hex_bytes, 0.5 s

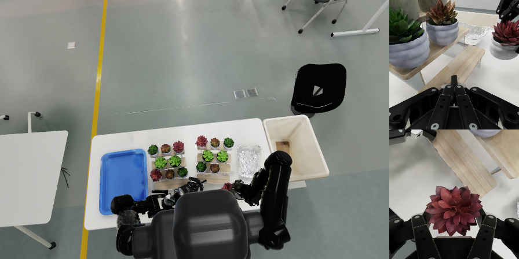R 171 1258 193, -26 94 22, 65 0 76, 66. L 40 1288 246, 78 41 47, 52 0 -85, 0. Camera 1356, -1 91 41, 100 1 0

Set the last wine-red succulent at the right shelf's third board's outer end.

9839E27597657EB9B7601800800800800800800FFF
